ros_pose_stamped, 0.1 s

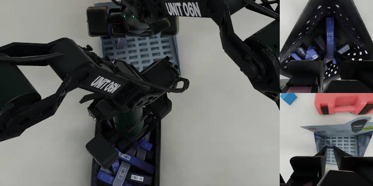R 456 0 118, 38 20 -90, 13 -98 -17, 17. L 221 -12 39, -11 -7 -99, 68 -74 -2, 18. Camera -13 -13 838, 40 -2 -92, -2 -100 1
right_pose: {position: {x: 0.4565, y: -0.0001, z: 0.1181}, orientation: {x: -0.974, y: -0.047, z: -0.201, w: 0.095}}
right_gripper: {position: 0.0172}
left_pose: {position: {x: 0.2211, y: -0.0119, z: 0.0391}, orientation: {x: 0.930, y: 0.362, z: -0.066, w: 0.012}}
left_gripper: {position: 0.0177}

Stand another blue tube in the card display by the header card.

right_pose: {position: {x: 0.4559, y: 0.0046, z: 0.1154}, orientation: {x: -0.977, y: -0.051, z: -0.196, w: 0.071}}
right_gripper: {position: 0.0000}
left_gripper: {position: 0.0000}
